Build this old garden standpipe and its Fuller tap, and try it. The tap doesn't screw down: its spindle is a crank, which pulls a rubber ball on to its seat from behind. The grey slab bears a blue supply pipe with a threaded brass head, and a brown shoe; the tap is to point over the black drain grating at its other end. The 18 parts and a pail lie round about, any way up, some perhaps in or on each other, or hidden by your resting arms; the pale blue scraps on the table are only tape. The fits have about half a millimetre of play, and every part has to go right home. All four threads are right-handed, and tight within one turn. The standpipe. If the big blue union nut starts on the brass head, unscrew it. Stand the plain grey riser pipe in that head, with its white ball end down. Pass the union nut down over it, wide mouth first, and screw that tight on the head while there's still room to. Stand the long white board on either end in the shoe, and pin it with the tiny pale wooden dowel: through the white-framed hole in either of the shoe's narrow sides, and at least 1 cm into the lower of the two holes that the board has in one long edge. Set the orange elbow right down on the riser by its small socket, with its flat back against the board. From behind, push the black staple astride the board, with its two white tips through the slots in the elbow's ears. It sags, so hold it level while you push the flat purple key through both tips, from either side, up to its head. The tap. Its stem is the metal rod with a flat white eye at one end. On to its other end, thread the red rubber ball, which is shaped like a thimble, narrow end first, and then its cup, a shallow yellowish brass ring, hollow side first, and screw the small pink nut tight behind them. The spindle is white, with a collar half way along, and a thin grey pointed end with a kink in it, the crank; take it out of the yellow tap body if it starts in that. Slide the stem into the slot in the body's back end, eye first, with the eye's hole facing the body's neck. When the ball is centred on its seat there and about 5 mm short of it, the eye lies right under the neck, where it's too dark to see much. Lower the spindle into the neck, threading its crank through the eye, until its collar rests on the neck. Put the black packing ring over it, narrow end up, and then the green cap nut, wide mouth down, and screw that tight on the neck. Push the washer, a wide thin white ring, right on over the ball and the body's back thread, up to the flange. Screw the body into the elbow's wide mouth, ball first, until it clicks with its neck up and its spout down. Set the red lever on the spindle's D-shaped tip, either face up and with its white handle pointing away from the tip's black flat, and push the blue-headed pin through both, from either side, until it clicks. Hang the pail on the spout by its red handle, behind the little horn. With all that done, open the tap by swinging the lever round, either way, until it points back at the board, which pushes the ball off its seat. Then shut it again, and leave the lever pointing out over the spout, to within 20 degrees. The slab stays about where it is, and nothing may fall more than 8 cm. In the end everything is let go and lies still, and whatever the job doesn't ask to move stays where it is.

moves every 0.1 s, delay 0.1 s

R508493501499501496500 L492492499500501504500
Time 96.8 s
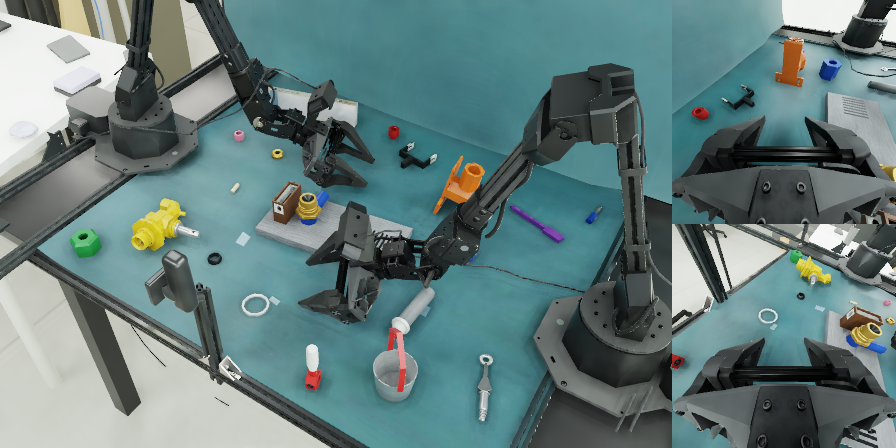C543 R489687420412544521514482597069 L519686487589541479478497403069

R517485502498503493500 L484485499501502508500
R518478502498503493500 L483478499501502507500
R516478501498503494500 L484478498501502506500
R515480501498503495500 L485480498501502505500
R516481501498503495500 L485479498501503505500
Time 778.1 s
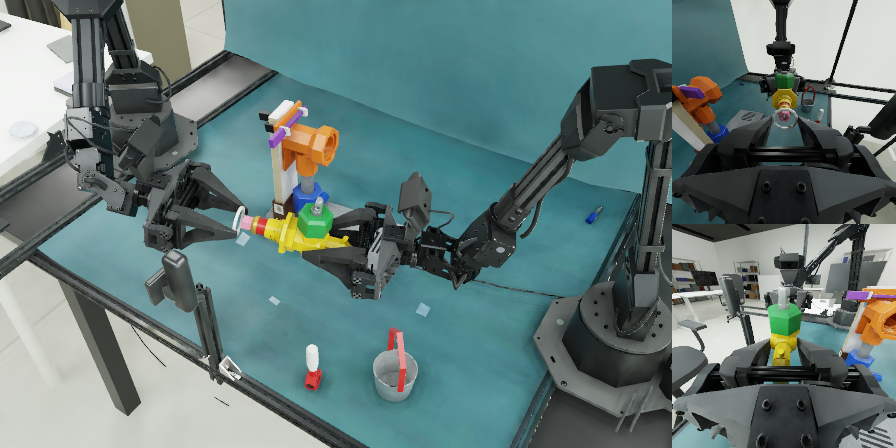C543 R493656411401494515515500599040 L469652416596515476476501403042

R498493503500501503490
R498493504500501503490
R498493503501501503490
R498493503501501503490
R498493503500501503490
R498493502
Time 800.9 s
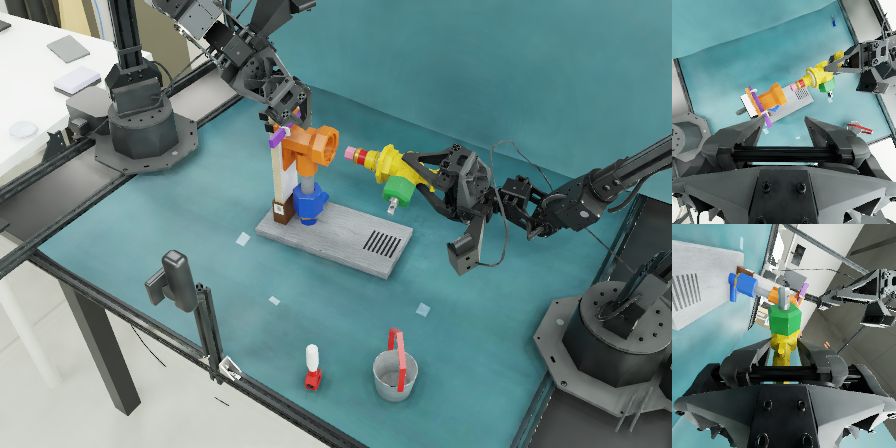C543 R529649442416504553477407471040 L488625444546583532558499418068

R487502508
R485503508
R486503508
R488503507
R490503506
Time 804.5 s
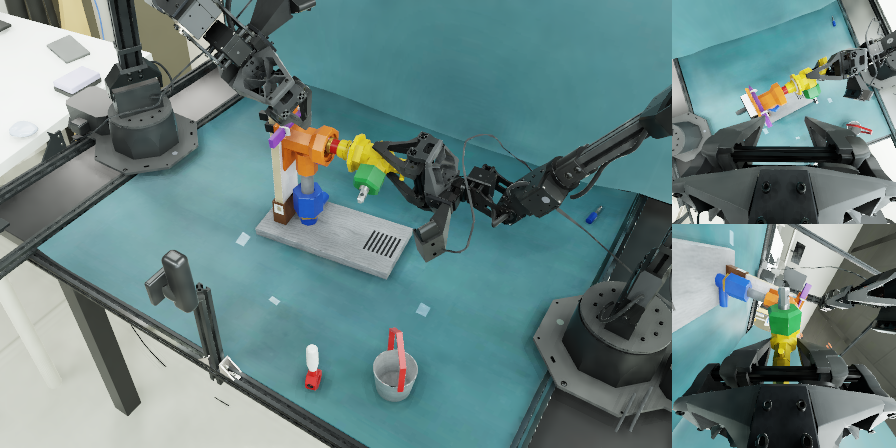C543 R518649448416504554478406472040 L488625444546583532558499418068

R491501501
R490501502
R490501501
R490501501
R492501501
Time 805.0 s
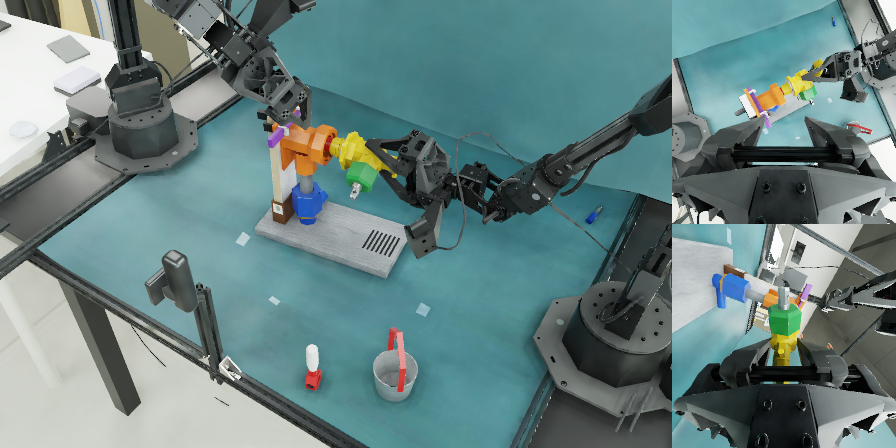C543 R515649450416504554478406472040 L488625444546583532558499418068

R494500500
R496500498
R497501498
R498501498
R498500497
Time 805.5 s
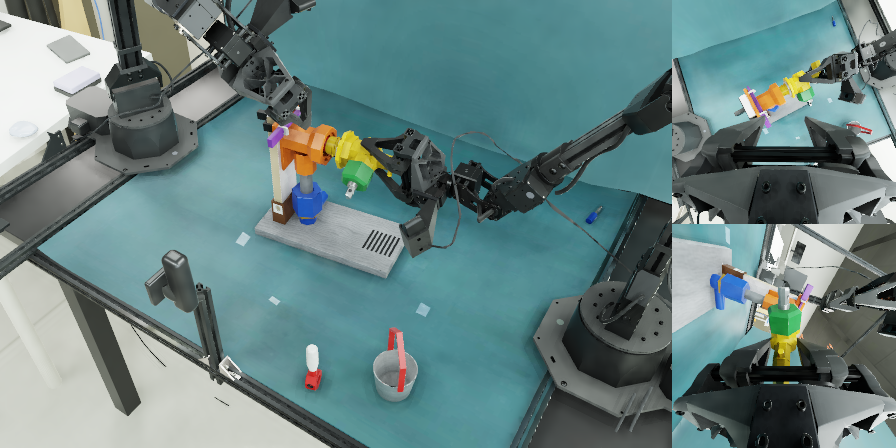C543 R514649451416504554478406473040 L488625444546583532558499418068

R498500497
R498500497
R498500497
R498500497
R498500497
R498500497
R498500497
R499500498
R499500498
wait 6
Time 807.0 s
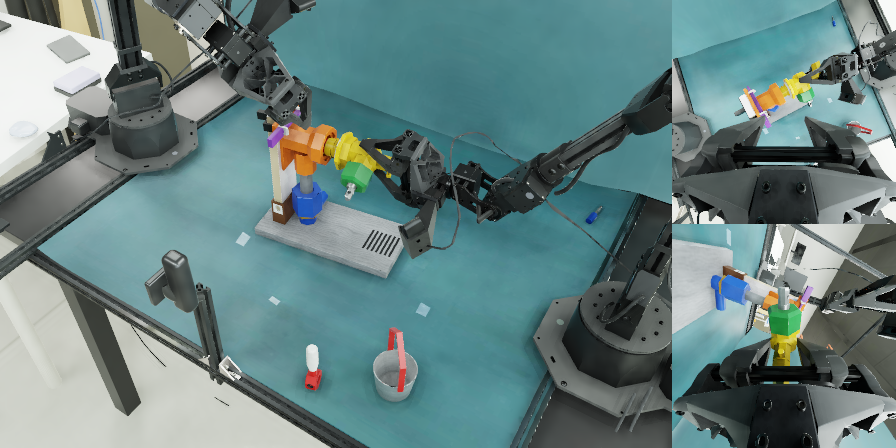C543 R514650450416504554477407472040 L488625444546583532558499418068

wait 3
R499499501
R498498502
R497498503501499500490
R496498503
R498500503
R500500504
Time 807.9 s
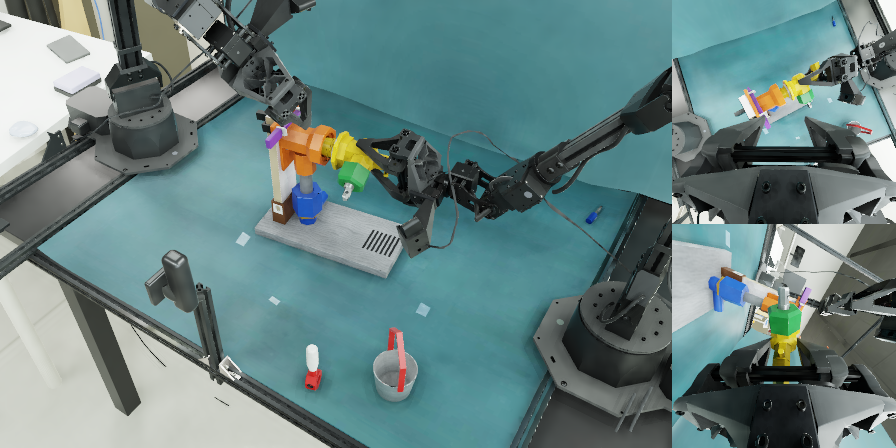C543 R512649450415504552477407470040 L488625444546583532558499418068

R500500503
R500500503
R501501503
R501501503
R501501503
R500501502
R501501503
R501500503
R500500502
R500501502
R501501503
R501501503
R500500502
R501501503
R501502504498502499490
R501501503
R501500503
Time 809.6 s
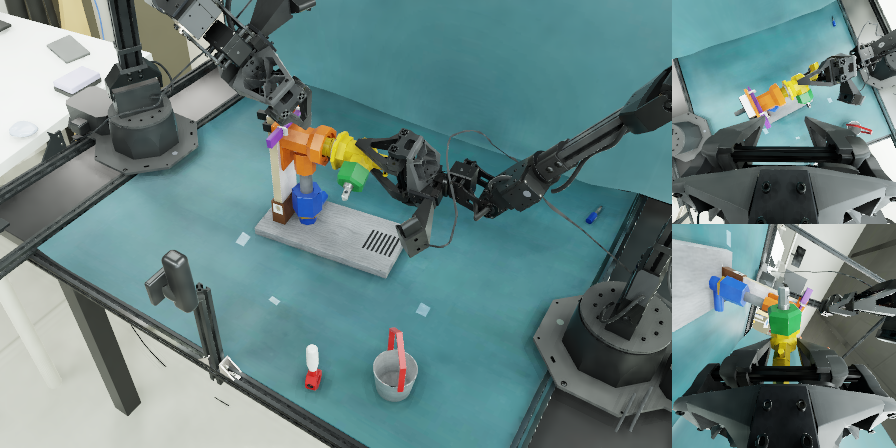C543 R512649450415505553476407471040 L488625444546583532558499418068

R499498502
R497499502
R496499502
R496499503
R496501503
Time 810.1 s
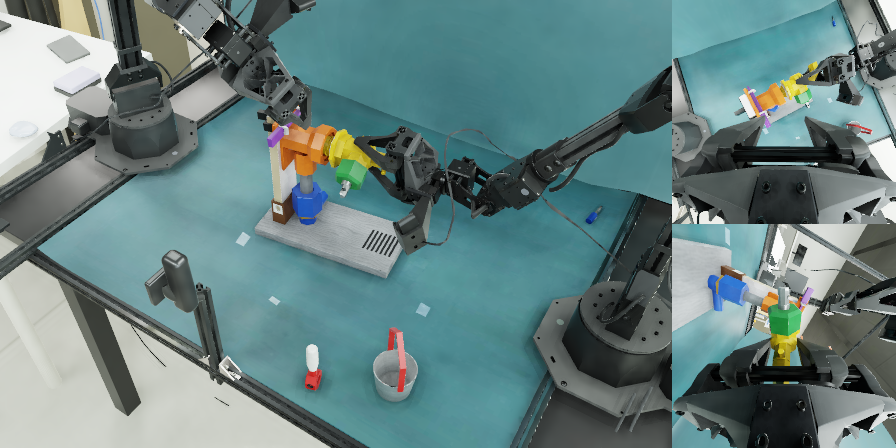C543 R511649451416505554476407472040 L488625444546583532558499418068

R495501503
R496501502
R498501501
R498501501
R498501501
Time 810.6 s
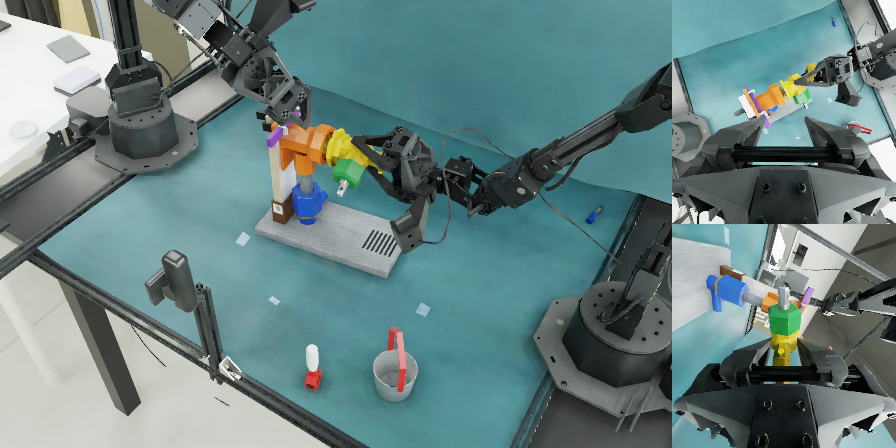C543 R511649452416506554476407472040 L488625444546583532558499418068

R498501501
R498501501
R498501501
R498501501
R498501501
R498501501
R498501501
hold
R498500501
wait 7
R499500500500499500490
R498500501500498500490
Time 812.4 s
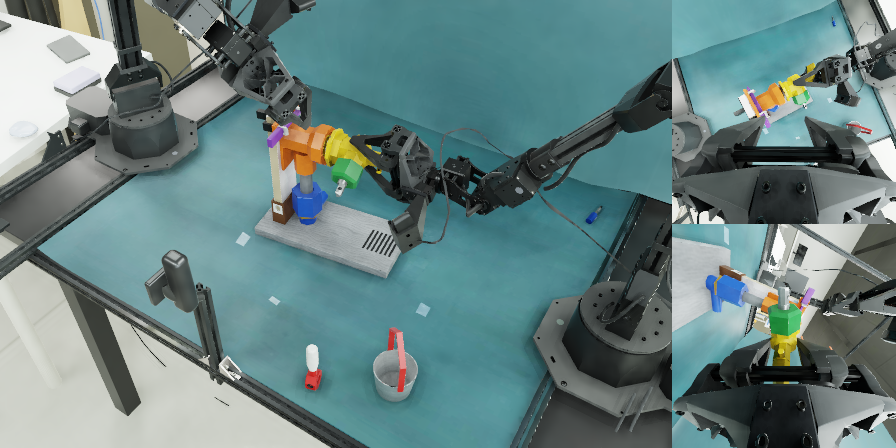C543 R510649452416506553476407472040 L488625444546583532558499418068

R498499501
R499500503
R498500503
R497500503
R498500503
R498500503
R498501503
R498499503
R498499503
R498500503
R498500503
R498500503
R498500503
R498500503
R498500502
R498500503
R498500502
R498500502
R498500502
R498500502507500497490
R498500502514500494490
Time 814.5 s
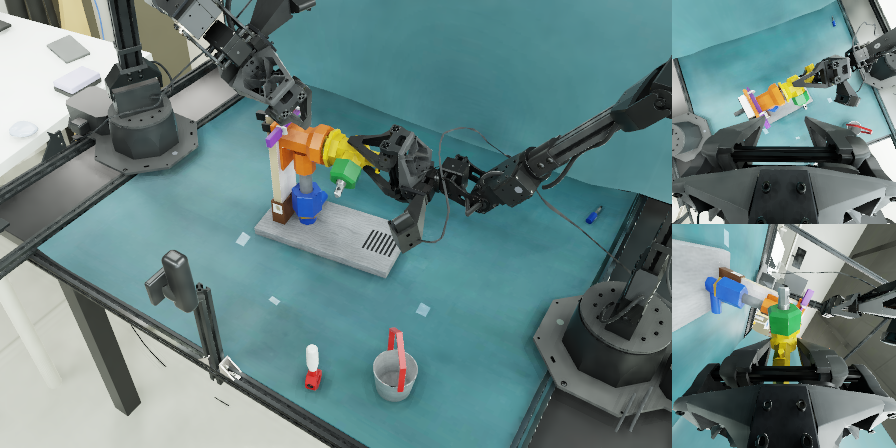C543 R509649452415506552476408470040 L488625444546583532558499418068

R498500503518500492490
R498500502519501491490
R499499502520501491490
R500500500520500491490
R500500499520500492490
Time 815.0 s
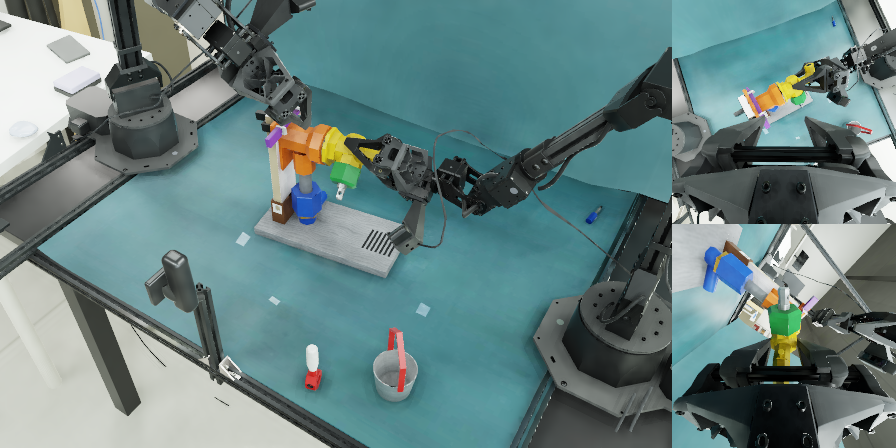C543 R509649453415502553464424446040 L488625444546583532558499418068

R500500499520500492490
R500501499520500491490
R500500499520500491490
R501500499513500494490
R501501500506500497490
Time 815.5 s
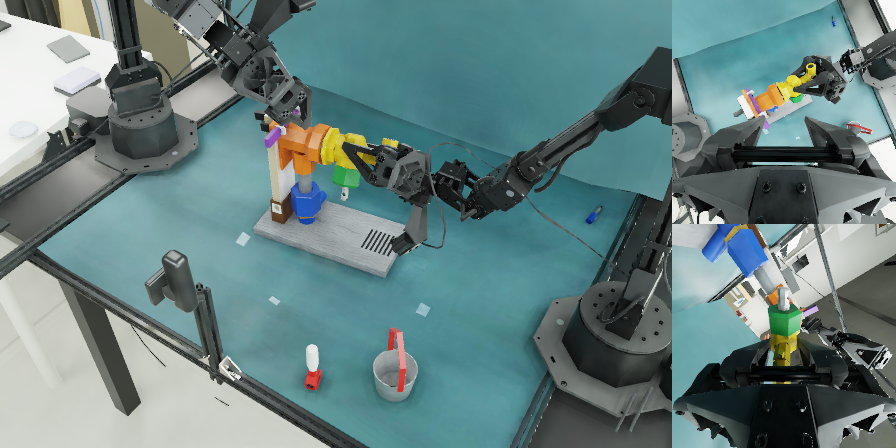C543 R508649453415498553455448427040 L488625444546583532558499418068

hold
hold
hold
R501501500494500503490
R501501500487500506490
R501501500482500508490
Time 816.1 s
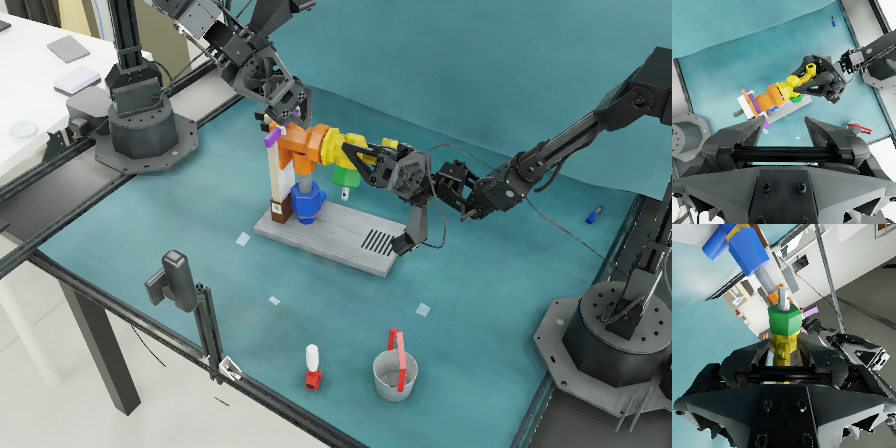C543 R508649453415498553456446428040 L488625444546583532558499418068

R500501499481500508490
R500500499480500508490
R500500499480500508490
R500501499480500508490
R500500499480500508490
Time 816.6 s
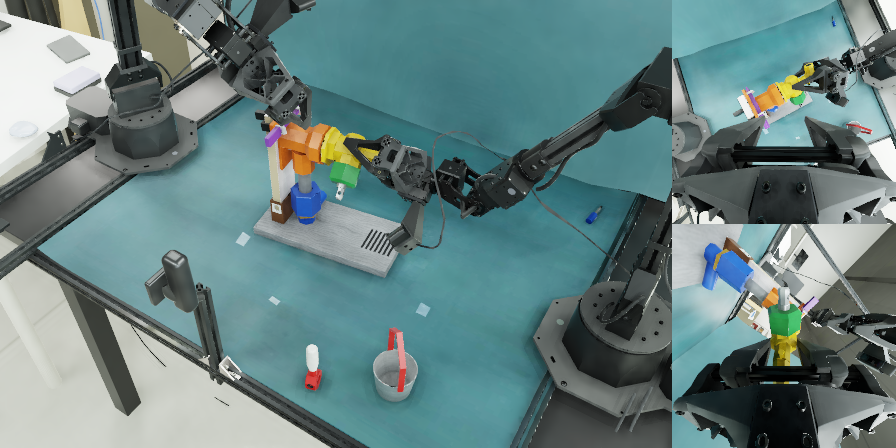C543 R508649453415503553467419452040 L488625444546583532558499418068

R500500499480500508490
R500500499481500508490
R500500499481500508490
R501500499480500508490
R501500500480500508490
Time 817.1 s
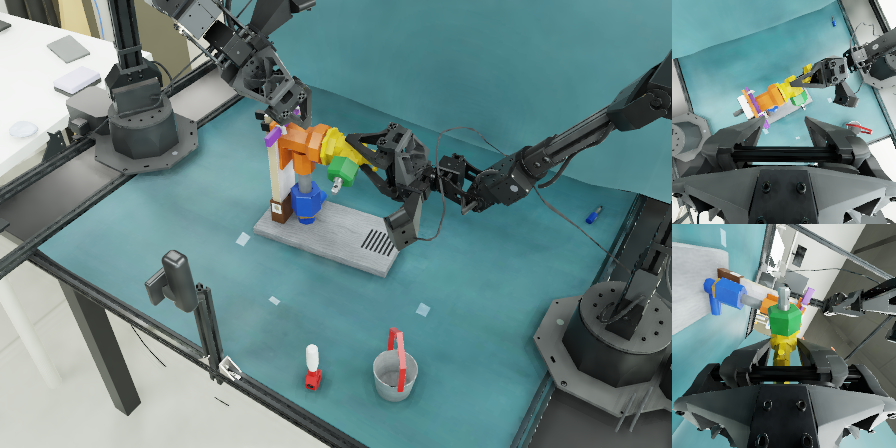C543 R508649453415506553479405477040 L488625444546583532558499418068

R501500500481500508490
R501500500481500508490
R501500501480501508490
R501500500487500505490
R501500500495500502490
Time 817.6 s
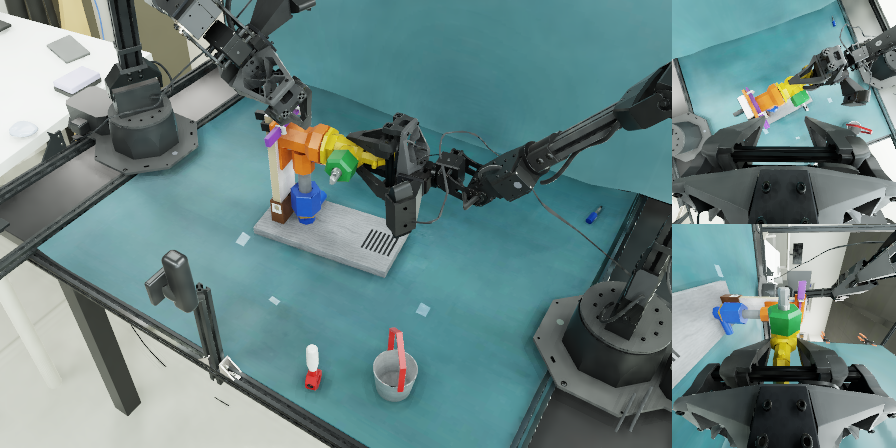C543 R508649453414510551492401507040 L488625444546583532558499418068

hold
hold
hold
R501500500492500503490
R501500500485501506490
R501500500482501508490
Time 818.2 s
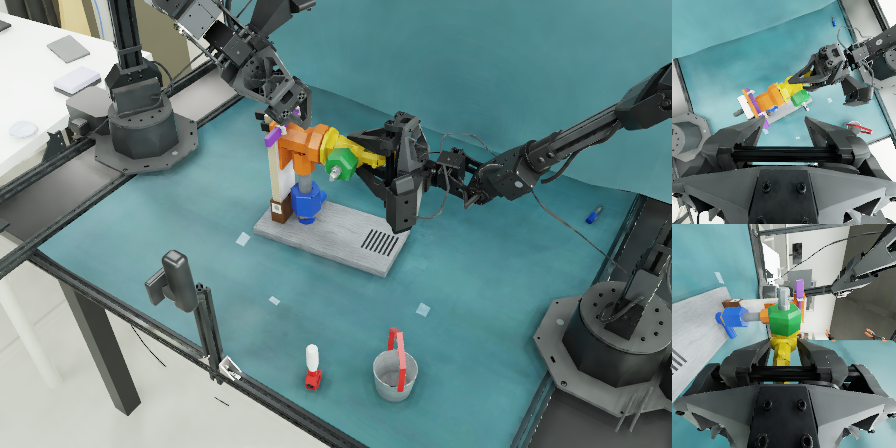C543 R508649453414511550496401515040 L488625444546583532558499418068

R501500500481500508490
R501500500481500508490
R501500500481500508490
R501501500481500508490
R501500500481500508490
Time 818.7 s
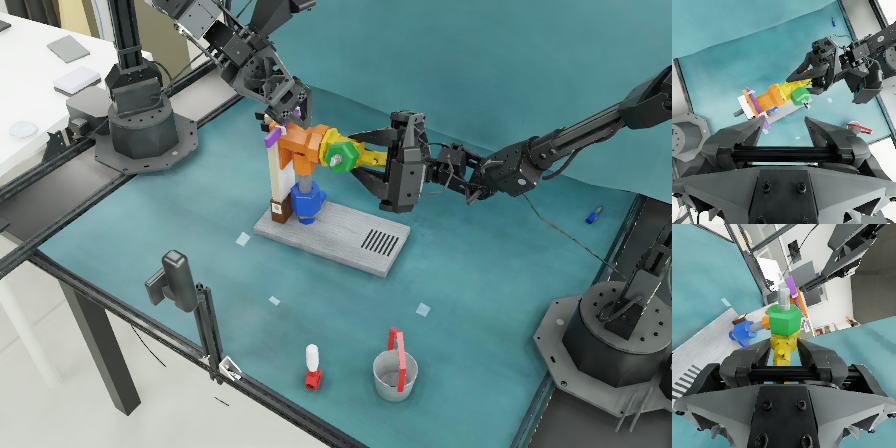C543 R508649452412513546512413547040 L488625444546583532558499418068

R502501501480501508490
R501500500481501508490
R502500501481501508490
R502501501481500508490
R502500501488500505490
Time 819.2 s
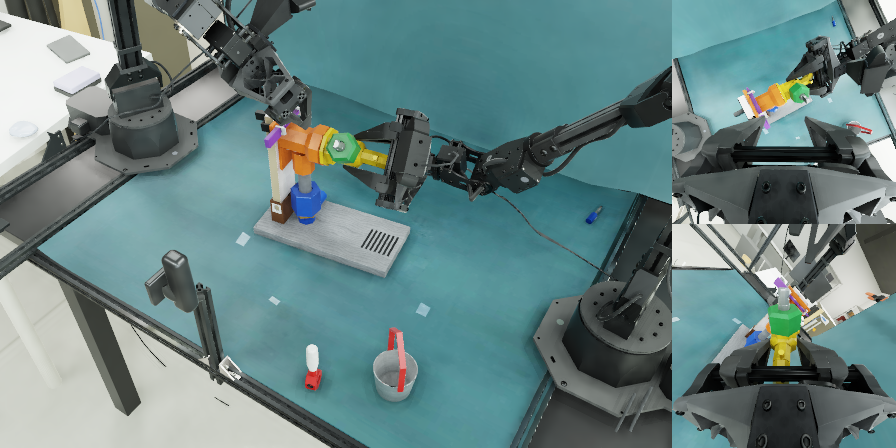C543 R508649452411514543524435572040 L488625444546583532558499418068

R502500501496500502490
hold
hold
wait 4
R501501500493501503490
R501501500487501505490
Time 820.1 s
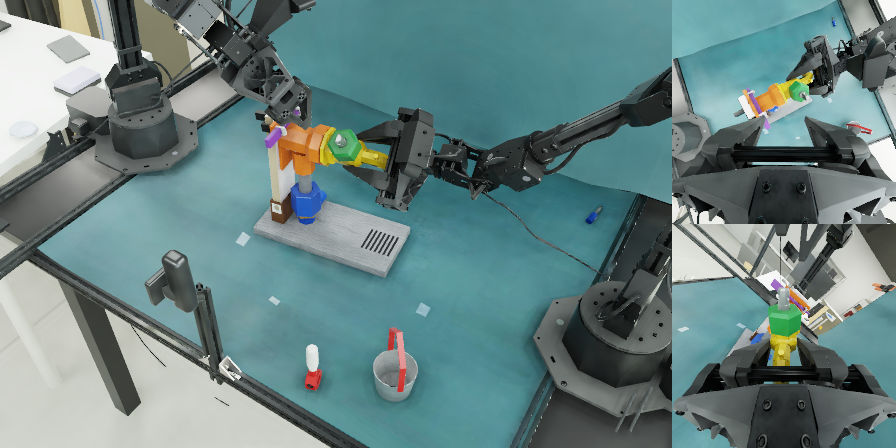C543 R508649452410514542525439575040 L488625444546583532558499418068

R501501500484500507490
R501501500483500507490
R500501500483500507490
R498500499483500508490
R498500499483500508490
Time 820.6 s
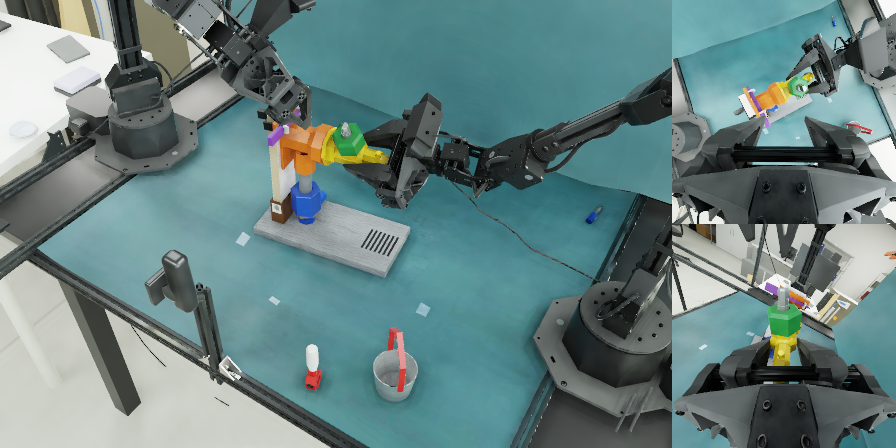C543 R508649453409514540532463587040 L488625444546583532558499418068

R499500498483499508490
R498499498482499508490
R499499499483500508490
R498499498483500508490
R499500499483500508490
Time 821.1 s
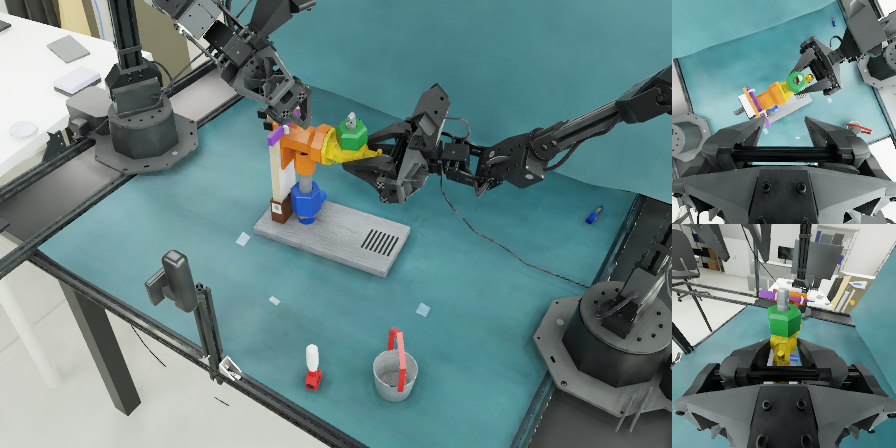C543 R508649453408513537536492593040 L488625444546583532558499418068

R499499499489499506490
R499499500496499503490
hold
hold
hold
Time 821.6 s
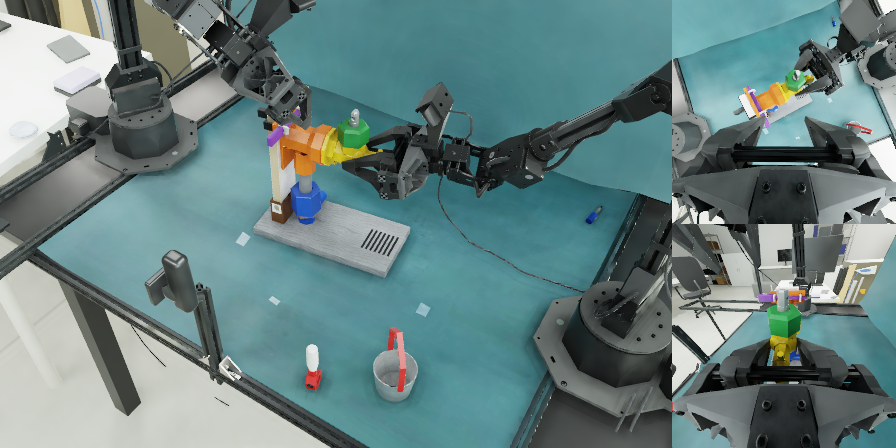C543 R508649453407511535536506593040 L488625444546583532558499418068

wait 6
R499499500500500500525
R499499500500500500525
R500500500500500500522
R501503499
R501504499
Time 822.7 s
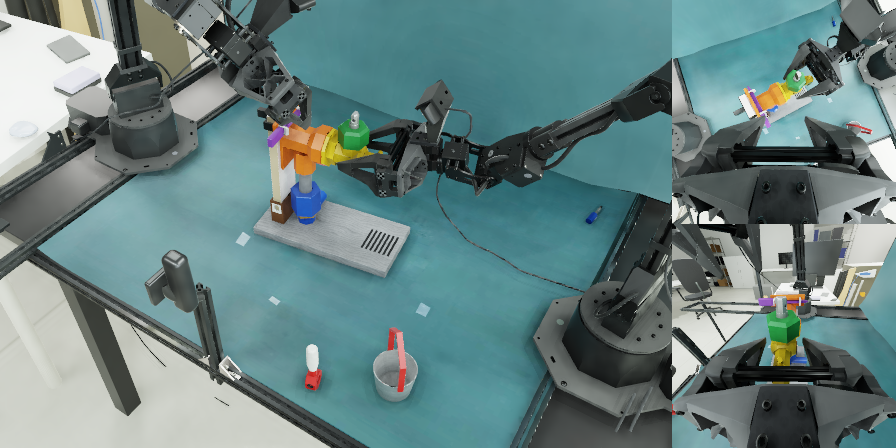C543 R508648453407510535535506593064 L488625444546583532558499418068

R502504499
R502504499
R502504499
R502504499
R502504499
R502504499
R501504499
R501504498
R501503498
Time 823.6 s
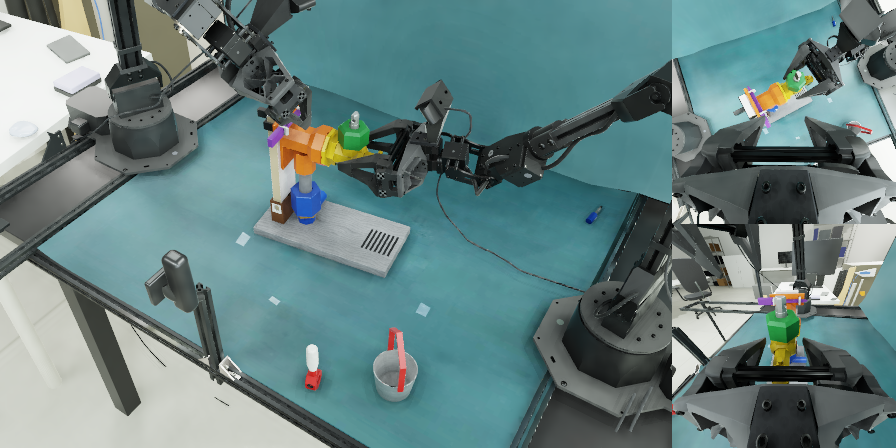C543 R508648453407510535536506593064 L488625444546583532558499418068

R501503499
R501503499
R501503498
R501503498
R501503498
R501503498
R501502498
R501502498
R501503499
R509502495
R518501492
R522500492
R523500494
R527500492500501499494
R531501488499500499494
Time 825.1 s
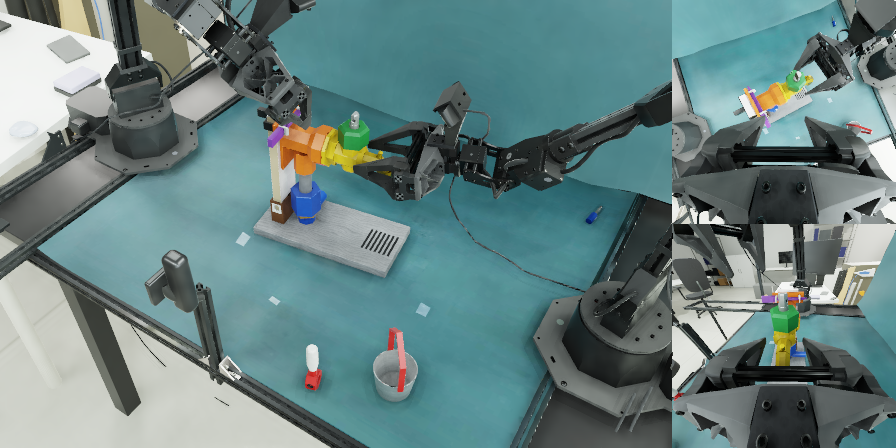C543 R515647450407511535535506593063 L488625444546583532558499418068

R528502488499501499495
R523503489
R518506479493504496495
R516507470487507493495
R504510462483505491494
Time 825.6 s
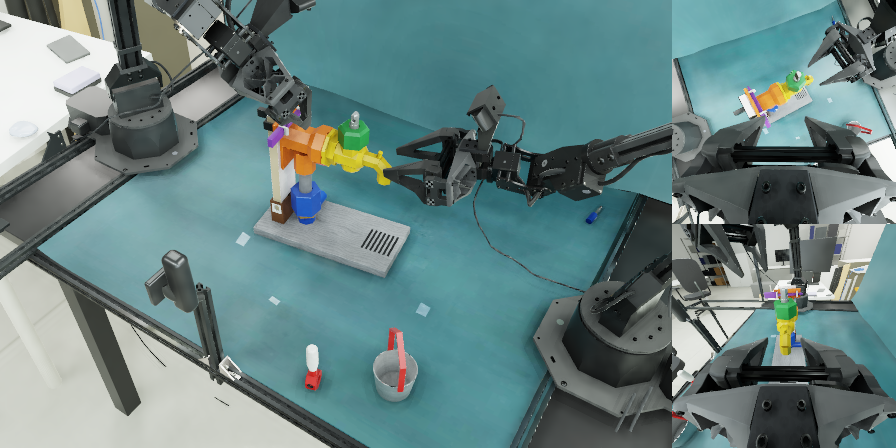C543 R525645443408514538539509592055 L488625444546583532558499418068

R492514460481502490500
R491514472486500492500
R489513476486500492500
R486511477485502491500
R484508476486501491495
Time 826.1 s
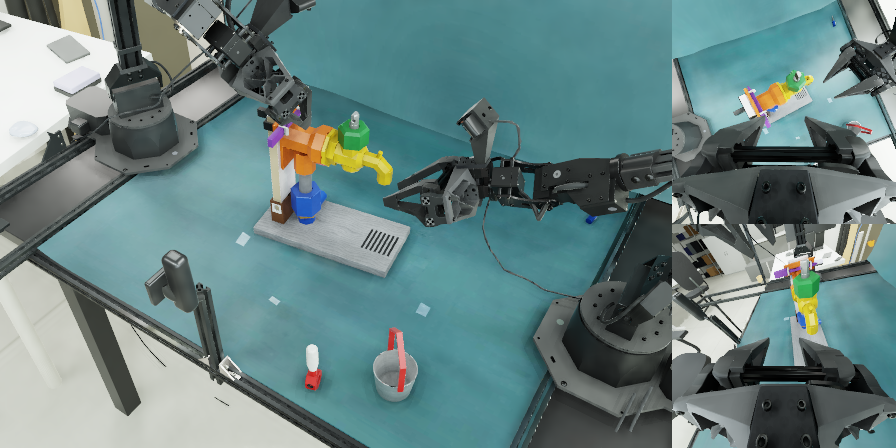C543 R522650428413535535545528585051 L488625444546583532558499418068

R484506478488500492495
R487505484490501493495
R487505485491501493500
R487506484491501492500
R487506483491501491500
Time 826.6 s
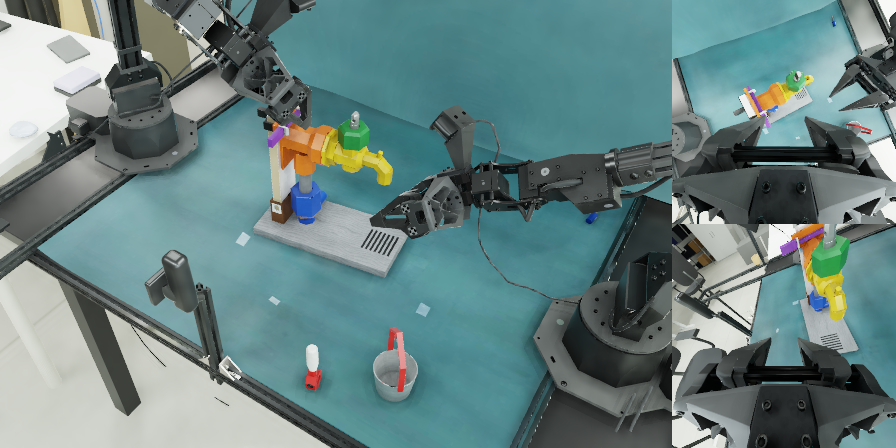C543 R517652420418548529550538578045 L488625444546583532558499418068

R486506483491502491500
R486506482490502490500
R486507482490502490495
R486506481490503489495
R486506481491503489495
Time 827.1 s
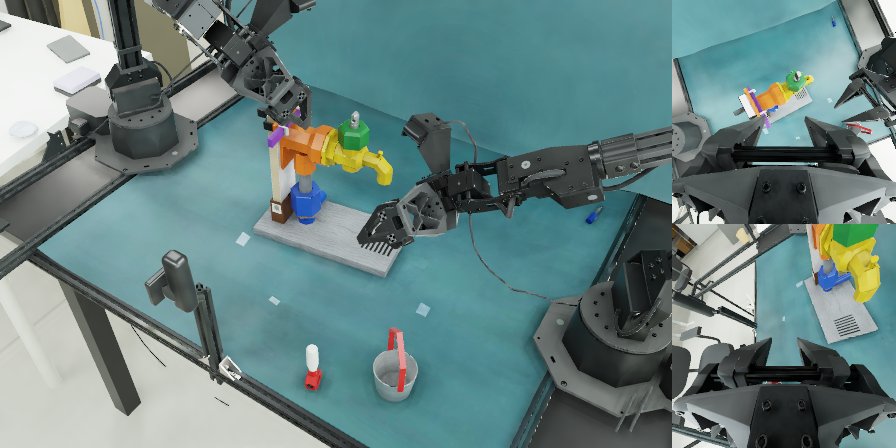C543 R513654413425562525558542570042 L488625444546583532558499418068

R486506480491504489500
R486506481491504488500
R486506481492504488500
R487506482492505488500
R487505483493505489500
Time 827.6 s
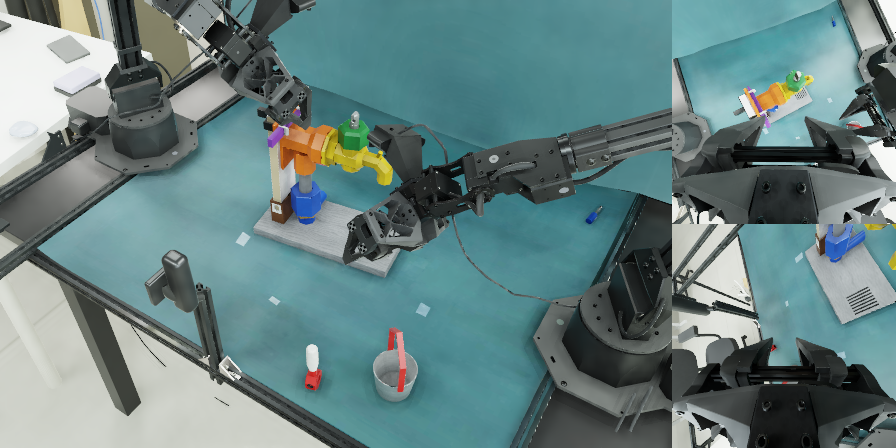C543 R508656404440578519571542557039 L488625444546583532558499418068

R487505483494505488500
R487505483494505488500
R488505482494505488500
R488505482494505488500
R488505482494506488500
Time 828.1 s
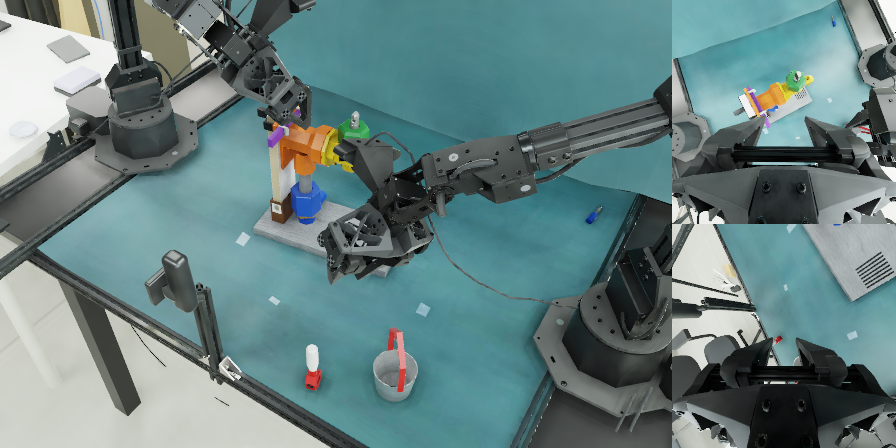C543 R504659396455588514583535545039 L488625444546583532558499418068

R487505482494507487500
R487505481494507486500
R488505481494507486500
R488504480494507486500
R488504480494507486500
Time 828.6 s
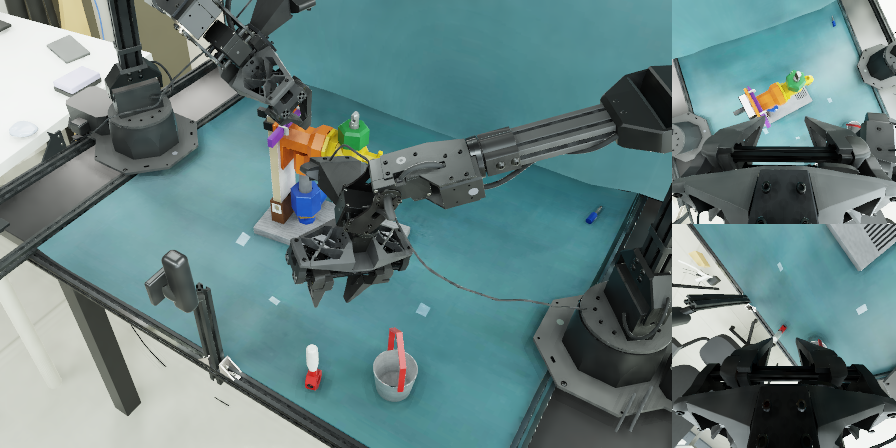C543 R500661389473596508592523532039 L488625444546583532558499418068

R487505479495508485500
R488506480495508485500
R491505485496505488500
R494507490498503491500
R494507492499503493500
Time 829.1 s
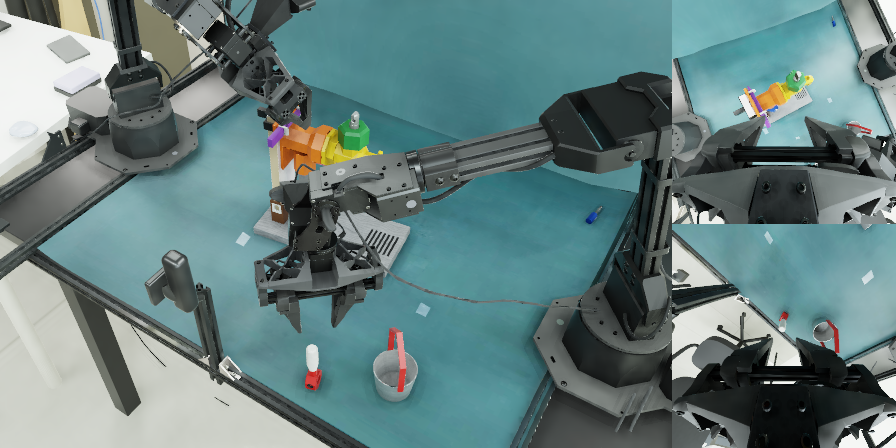C543 R495663381494600502598506519039 L488625444546583532558499418068

R495507493499503495500
R497507496500501497500
R498507498
R498507499
R499508499
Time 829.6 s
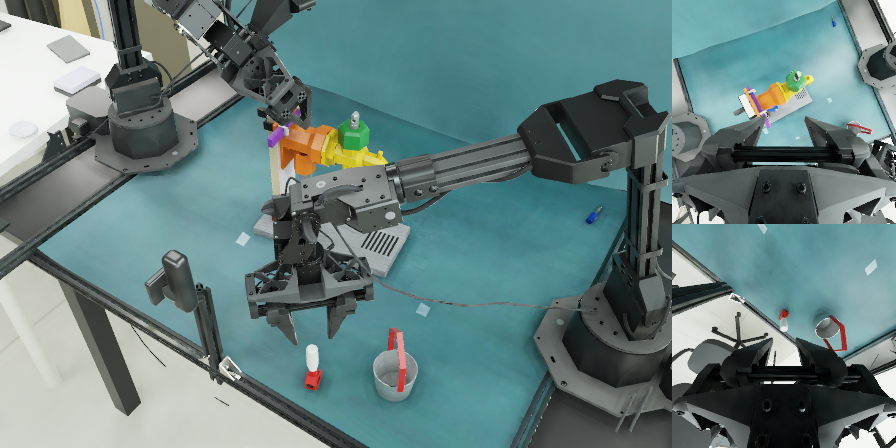C543 R494667379499600500599501516039 L488625444546583532558499418068

R500508499
R501506500
R502505500
R503504500
R503503500
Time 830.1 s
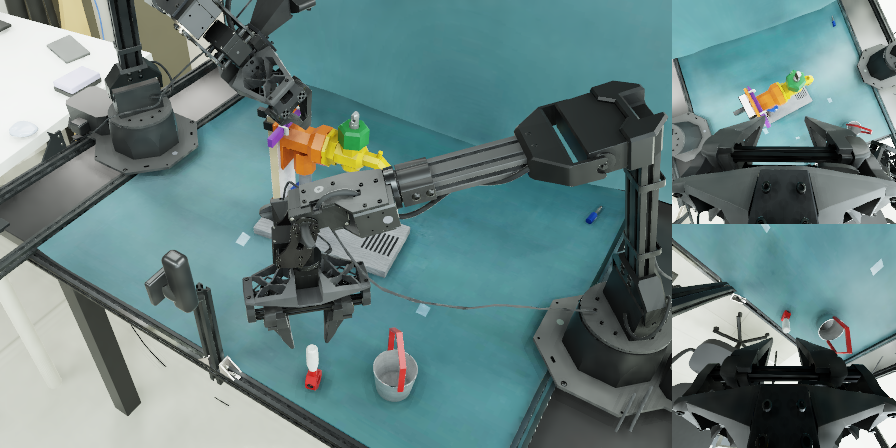C543 R493668379499600500599501516039 L488625444546583532558499418068

R503503500
R503503500
R503503500
R502502501
R502502501
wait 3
R501510500
R500519500500498500500
R500516500
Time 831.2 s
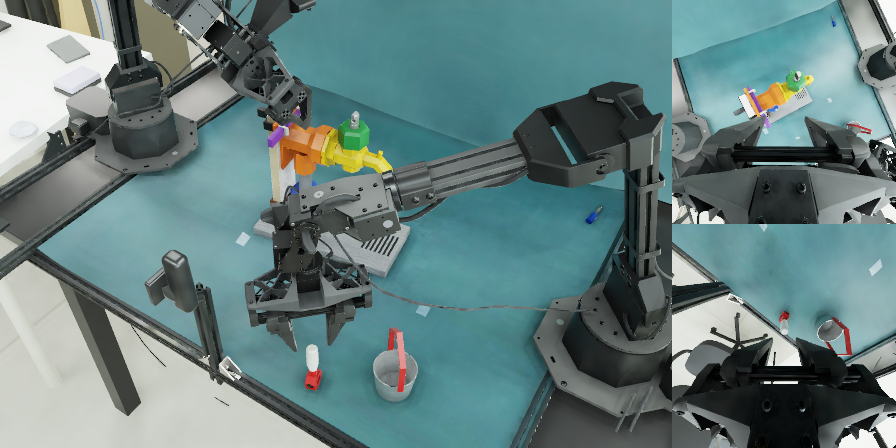C543 R494671379500600501599500517039 L488625444546583532558499418068

R499515500
R500515501
R499512500
R499511500
R499509500
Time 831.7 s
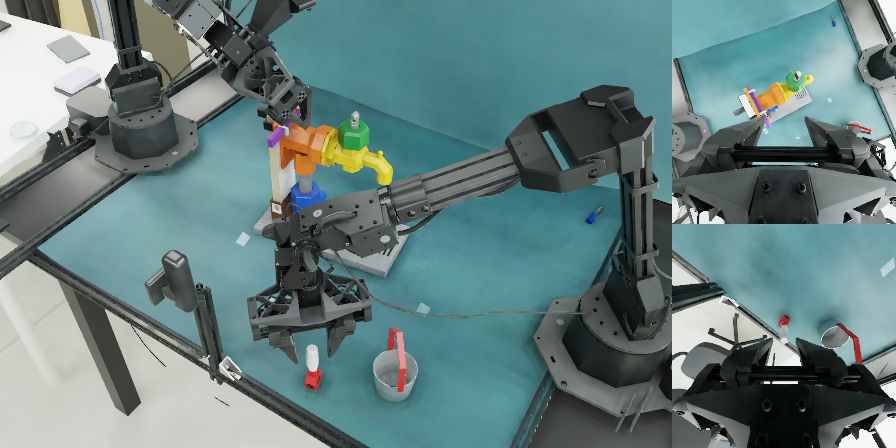C543 R494677379500600501598500517039 L488625444546583532558499418068

R500510500
R500509500
R500508500
R500508500
R500509500
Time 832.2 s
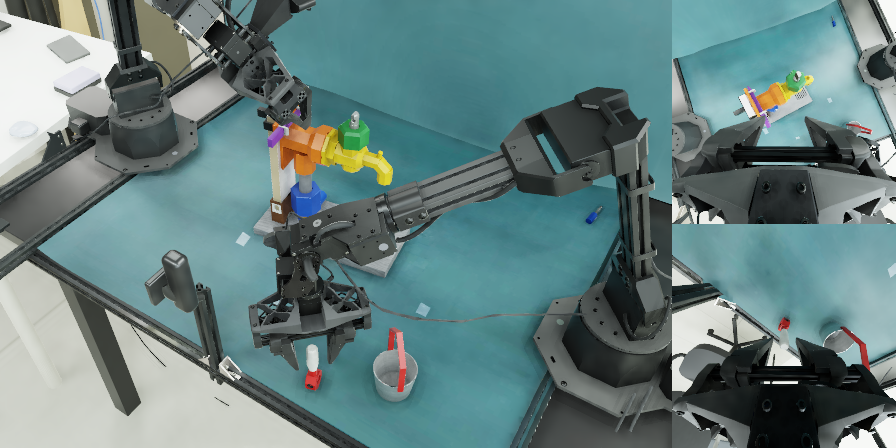C543 R494681379500600501598500517039 L488625444546583532558499418068

R500506500
R499502500
hold
hold
hold
R499500500499499500461
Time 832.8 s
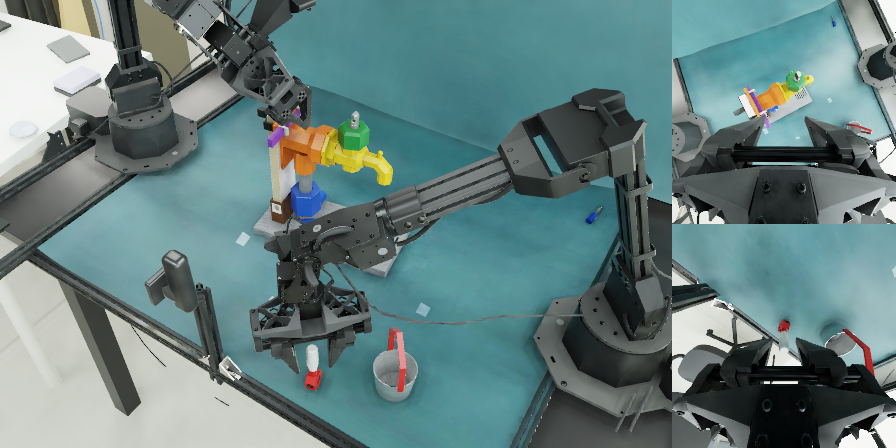C543 R494683379500600501598500517039 L488625444546583532558499418068

R500500500499500500461
R500500500500500500475
R499499501500500501485
R499499501500500500485
R499499501500500500485
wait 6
R499492501
R499484501
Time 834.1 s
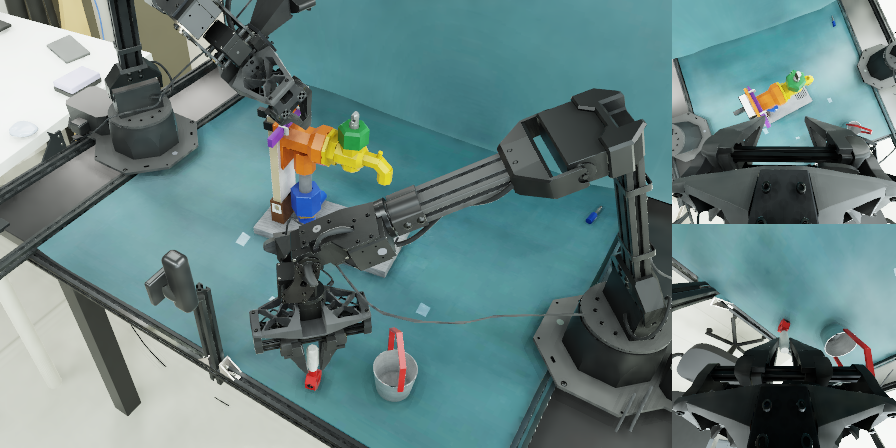C543 R494683379500600500598500518015 L488625444546583532558499418068

R500477504500500505490
R500472507501500510490
R503467517501501517490
R507466524502502520490
R508469528502503521490
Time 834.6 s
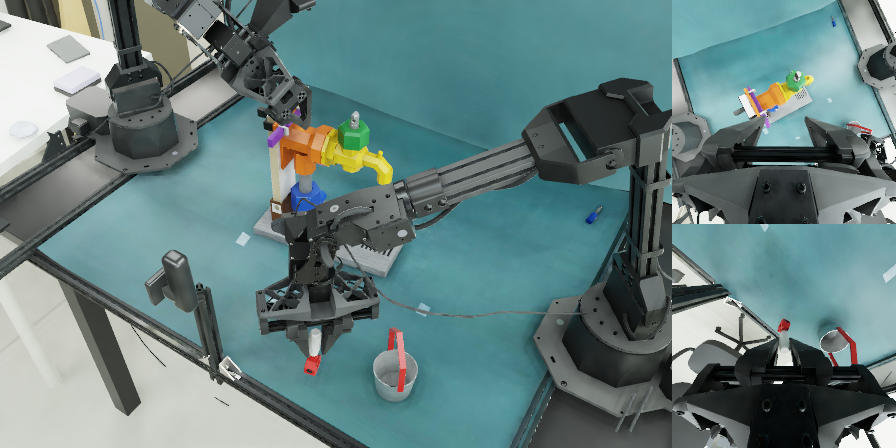C543 R495673383487599502598513518015 L488625444546583532558499418068

R509473527503502520490
R509477523503502518490
R509479522503502516490
R508482520502502515490
R507483519502502514490
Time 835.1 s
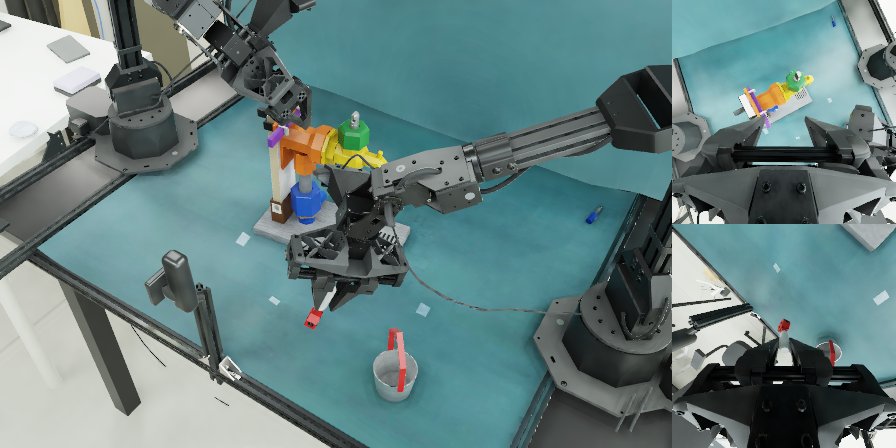C543 R499664393462592507592537515015 L488625444546583532558499418068

R507483519503501514490
R508482520504502515490
R508482522504502515490
R508482523504502516490
R507483521504502515490
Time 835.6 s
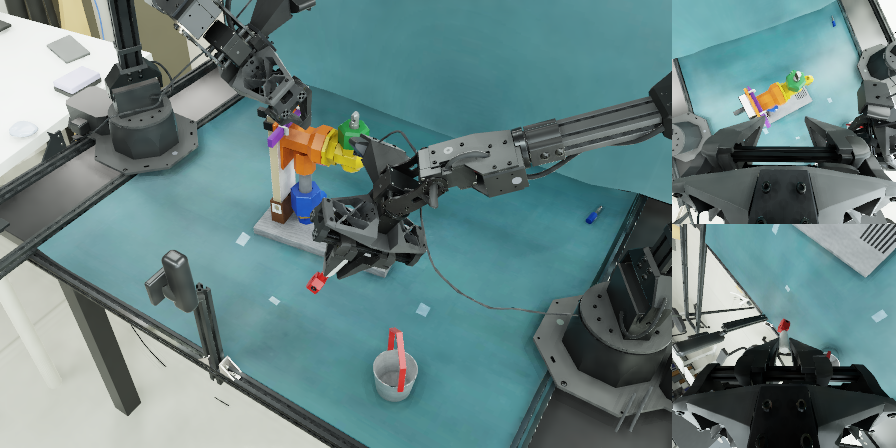C543 R502656401443582512582555515015 L488625444546583532558499418068

R507485519504502514490
R507486518504502513490
R507485520504502513490
R508484521505503514490
R508483522505503514490
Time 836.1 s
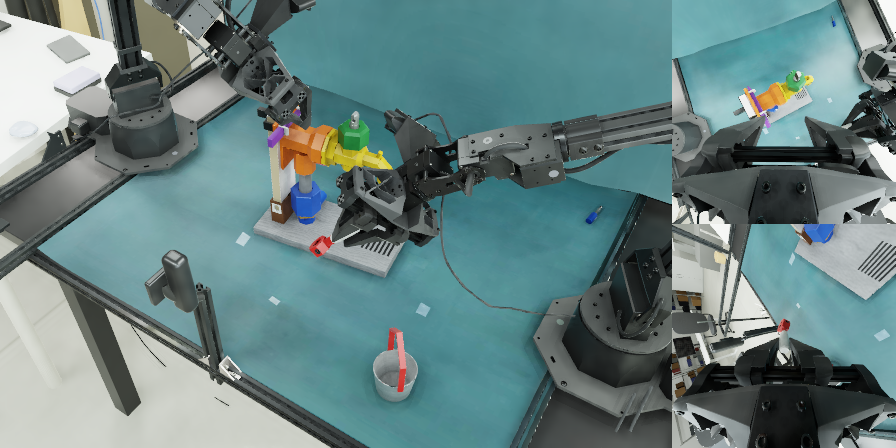C543 R505649409430569519571568515015 L488625444546583532558499418068

R508484521505503514490
R507485520505503513490
R507486519506503512490
R507487517506502511490
R507486519506502511490
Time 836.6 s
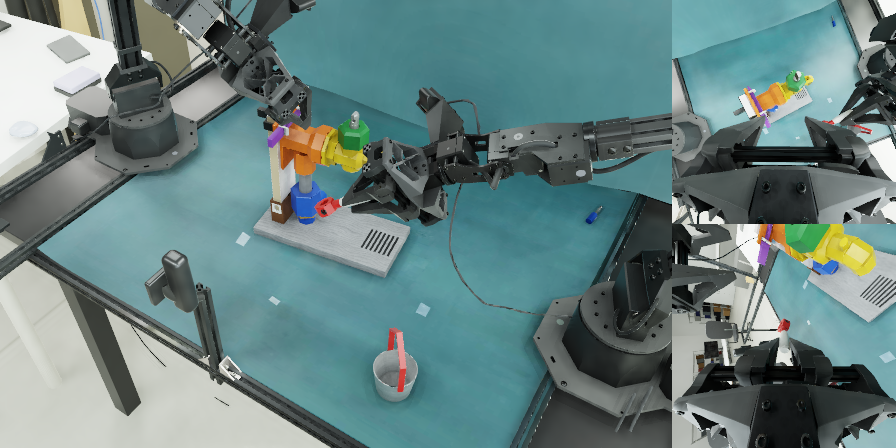C543 R508641418418551528556581518015 L488625444546583532558499418068

R508485521506503512490
R508484522506504512490
R507485520506503512490
R507487519506503511490
R506488518506502509490
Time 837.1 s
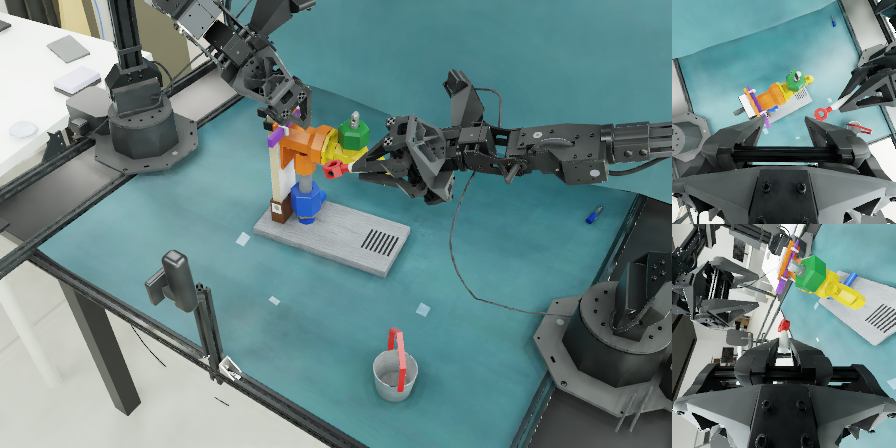C543 R512633427413533537542588523015 L488625444546583532558499418068

R507487519507502509490
R508486520508502509490
R508484520509503510490
R508484521508503510490
R511481527510504512490
